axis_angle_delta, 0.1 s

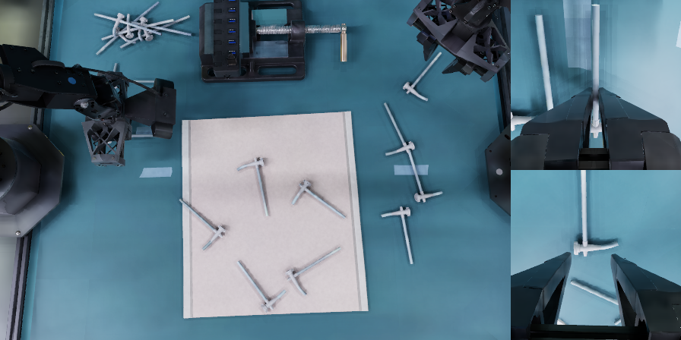R 182 -281 87, 0 0 -100, -68 -74 0, 30. L 81 264 20, 0 2 -100, -100 0 0, 2. Camera -159 4 784, 22 3 -97, 0 -100 -3

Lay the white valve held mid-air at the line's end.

right position: 0.0 0.0 0.0; rotation: -1.00 0.06 -0.01 0.1; gripper: 3.0
left position: -0.1 0.1 0.0; rotation: 0.81 0.39 -0.44 0.3; gripper: 0.0
